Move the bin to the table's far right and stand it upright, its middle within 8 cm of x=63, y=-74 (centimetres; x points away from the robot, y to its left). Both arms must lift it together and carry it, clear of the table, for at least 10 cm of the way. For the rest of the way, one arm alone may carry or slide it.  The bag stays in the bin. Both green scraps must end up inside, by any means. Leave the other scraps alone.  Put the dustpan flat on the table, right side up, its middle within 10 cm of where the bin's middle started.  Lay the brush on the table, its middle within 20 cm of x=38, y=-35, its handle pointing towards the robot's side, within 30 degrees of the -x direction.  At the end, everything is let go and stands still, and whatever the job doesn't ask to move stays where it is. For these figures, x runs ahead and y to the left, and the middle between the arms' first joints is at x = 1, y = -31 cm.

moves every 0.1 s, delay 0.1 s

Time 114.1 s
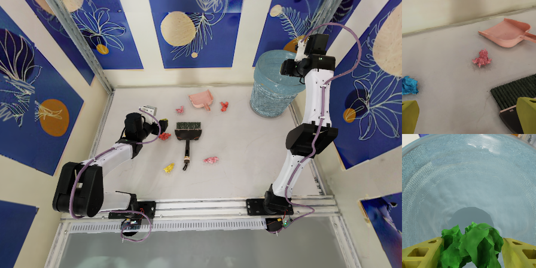C560 R600637412508568573599502487044 L444677375528542586595500470083

R511500530508506497490
R511510528506506498490
R511515524504506498490
R511512519504506498490
R512519518502505498490
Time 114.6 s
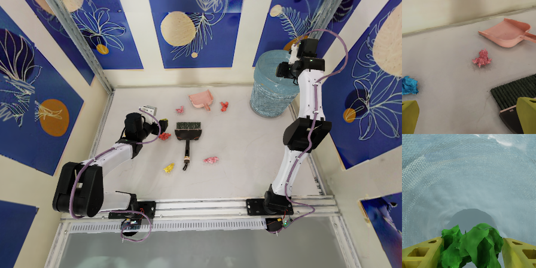C560 R600647419509570571599502486044 L444677375528542586595500470083

R512527518500505499490
R511527517500505499490
R511516514501505498533
R510501511504505498533
R510490509506505497529
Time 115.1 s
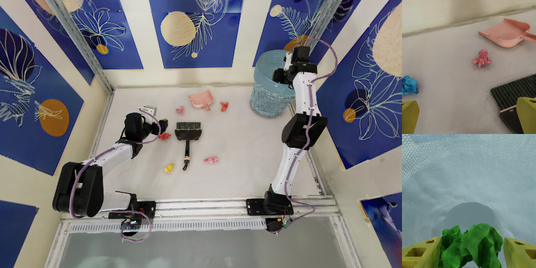C560 R601659422508575565599502486048 L444677375528542586595500470083

R510485508507505497500
R509486508507505497500
R509486508506505497500
R509486507506505497500
R509464504510505497500
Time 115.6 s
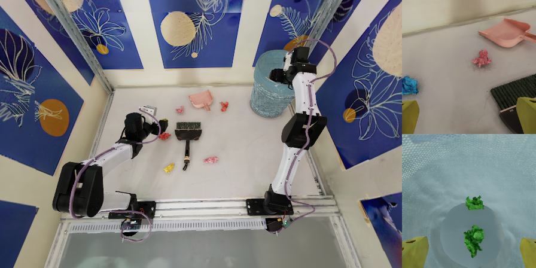C560 R601660422508575565599502486076 L444677375528542586595500470083

R508442502514505496500
R508421499518505495500
R508427498516505496500
R506424492516505496500
R503427477513505497500
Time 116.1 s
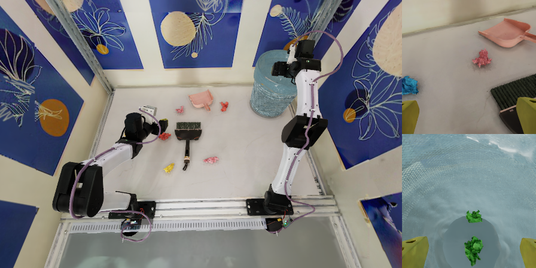C560 R601647424509568573599502486076 L444677375528542586595500470083

R501423464513505497500
R501433466511505497500
R500440460510505498500
R500454458507505498500
R499468457504505499500
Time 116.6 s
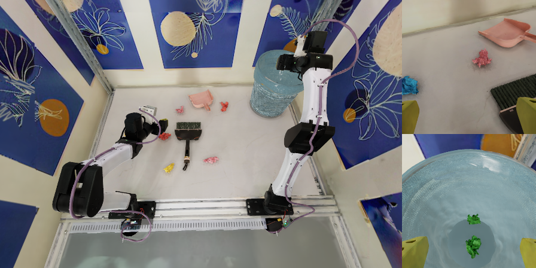C560 R599632415510563577599501486076 L444677375528542586595500470083

R502467468506505498500
R502466472507505498500
R503467474507505498500
R503470474507505498500
R503469475507505498500
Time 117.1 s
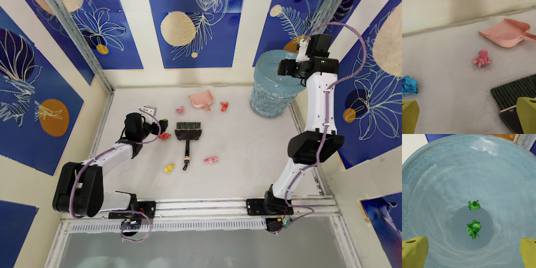C560 R597630404510565575599501486076 L444677375528542586595500470083

R504469478507505498500
R504469481507505498500
R504473482506505498500
R504476481505505498500
R504477481505505498500
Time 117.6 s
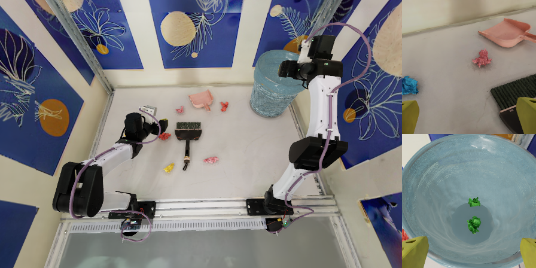C560 R596628399510565576599501486076 L444677375528542586595500470083

R504476481506505498500
R505475484506505498500
R505475487506505498500
R506475490507505498500
R506475490507505498500
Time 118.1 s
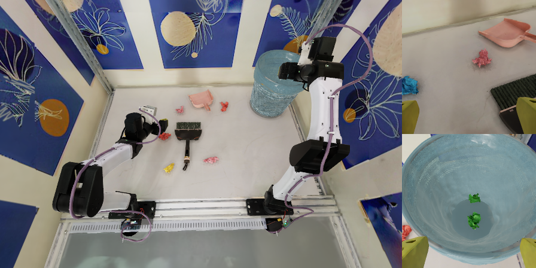C560 R596628397510566575599502486076 L444677375528542586595500470083

R506475490507505498500
R506475490507505498500
R506475490507505498500
R506477492506505498500
R505484496505504499500
R504493501503502499500
R503498504
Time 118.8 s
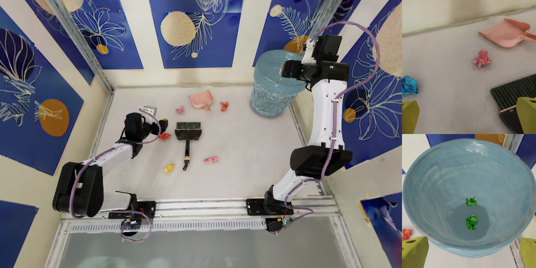C560 R596622393513562577598501482076 L444677375528542586595500470083

R503498504
R503498504
R503497504
R503497504
R503497504
R503497504
R503497504
R502497504
R502497504
R502498503
R502499503
R501499503
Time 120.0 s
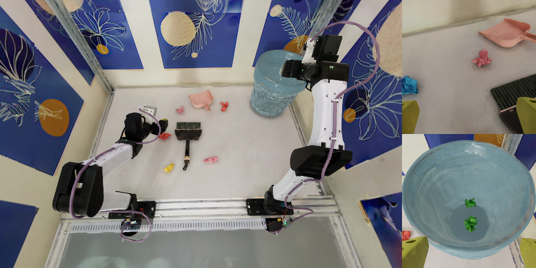C560 R597622394514561578598501482076 L444677375528542586595500470083

R501499503
R501499502
R501499502
R501499502
R501499502
R501499503
R501500502
R501500502
R501500502
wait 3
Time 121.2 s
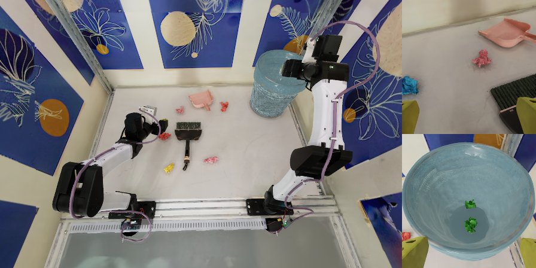C560 R597622394514561578598501482076 L444677375528542586595500470083

done
